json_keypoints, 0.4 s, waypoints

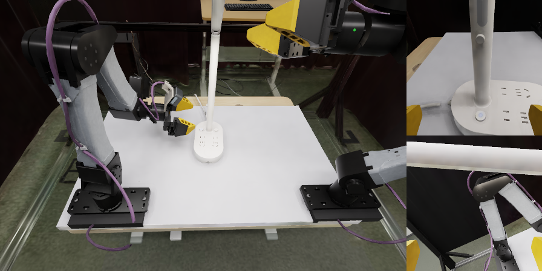R 51 -13 438, 4 100 5, 87 -1 -49, 92. L 263 100 93, 8 -98 -20, -100 -7 -4, 92. Camera -275 87 541, 70 -4 -71, -3 -100 2
{"right": {"points": [46.7, -133.3, 431.9, 2.2, -13.0, 465.1, 100.2, -14.0, 410.3]}, "left": {"points": [254.2, 217.6, 117.1, 207.7, 96.5, 90.8, 319.1, 104.4, 95.0]}}

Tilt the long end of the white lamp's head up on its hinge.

{"right": {"points": [49.6, -133.4, 416.1, 7.5, -10.7, 443.9, 104.7, -16.4, 386.6]}, "left": {"points": [255.5, 220.7, 132.0, 206.7, 99.1, 111.3, 319.4, 106.1, 112.3]}}
